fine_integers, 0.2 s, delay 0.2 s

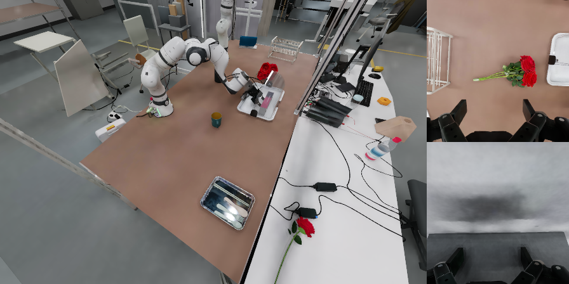R 699 -67 36, 80 2 -60, -3 100 -1, 88. L 596 518 469, 2 1 -100, 11 -99 -1, 88. Camera 854 -1161 861, -30 51 -80, 87 50 -1
69862,-6716,3607,-405,22112,89,8840,59639,51804,46889,-31256,-1683,-380,8840

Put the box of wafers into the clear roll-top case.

73267,-6854,3504,-245,21482,192,8836,59639,51805,46893,-31256,-1682,-382,8840
